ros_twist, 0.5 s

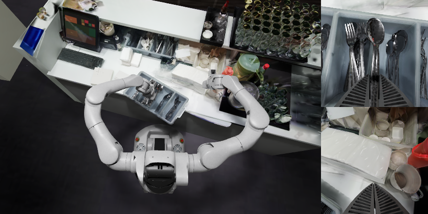R 608 -349 213, 42 0 -91, -1 -100 -1, 0. L 523 62 126, 17 -15 -97, -45 -89 6, 19. Camera -49 8 1393, 37 -1 -93, 2 -100 1

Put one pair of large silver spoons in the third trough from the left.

right_twist: {linear: {x: 0.000, y: 0.000, z: 0.000}, angular: {x: 0.00, y: 0.00, z: 0.00}}
right_gripper: {position: 0.000}
left_twist: {linear: {x: -0.037, y: -0.061, z: -0.039}, angular: {x: 0.04, y: 0.00, z: -0.06}}
left_gripper: {position: 0.013}
